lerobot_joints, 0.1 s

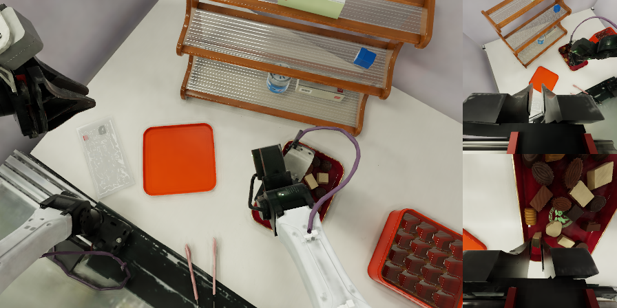R joints 47 113 75 -36 14 38, 292 -38 28, 37 2 -93, 8 -100 1, 17. L joints 15 54 88 -71 36 24, 207 283 372, 80 -36 -48, -40 -92 1, 20. Camera 150 -1 762, 24 14 -96, 53 -85 1
{"right_j1.pos": 46.9, "right_j2.pos": 113.1, "right_j3.pos": 75.4, "right_j4.pos": -36.1, "right_j5.pos": 14.5, "right_j6.pos": 38.2, "right_grip.pos": 19, "left_j1.pos": 15.2, "left_j2.pos": 53.9, "left_j3.pos": 88.0, "left_j4.pos": -71.4, "left_j5.pos": 36.3, "left_j6.pos": 23.9, "left_grip.pos": 24}

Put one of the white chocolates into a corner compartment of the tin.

{"right_j1.pos": 46.9, "right_j2.pos": 112.3, "right_j3.pos": 77.2, "right_j4.pos": -39.0, "right_j5.pos": 14.2, "right_j6.pos": 38.2, "right_grip.pos": 12, "left_j1.pos": 15.2, "left_j2.pos": 53.9, "left_j3.pos": 88.0, "left_j4.pos": -71.4, "left_j5.pos": 36.3, "left_j6.pos": 23.9, "left_grip.pos": 23}
